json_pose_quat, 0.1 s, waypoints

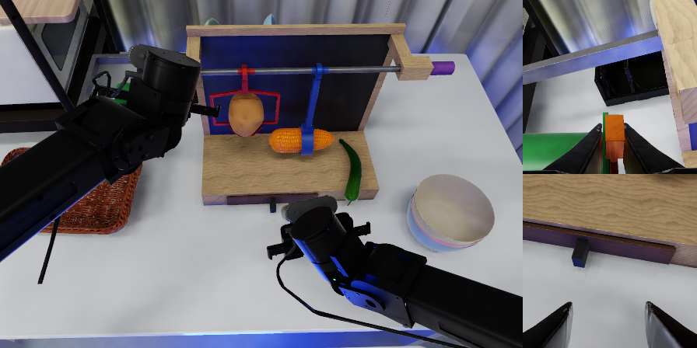R 274 -106 111, 72 16 -67, 21 -98 0, 42. L 442 136 277, 87 16 -46, 2 -95 -30, 12. Camera -4 -4 699, 55 -4 -84, -3 -100 3
{"right": {"position": [0.274, -0.106, 0.111], "rotation": [0.043, -0.909, -0.097, -0.403], "gripper": 0.042}, "left": {"position": [0.442, 0.136, 0.277], "rotation": [0.135, -0.851, 0.068, -0.502], "gripper": 0.012}}

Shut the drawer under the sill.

{"right": {"rotation": [0.042, -0.909, -0.097, -0.402], "gripper": 0.043}, "left": {"position": [0.443, 0.135, 0.277], "rotation": [0.130, -0.853, 0.068, -0.501], "gripper": 0.028}}
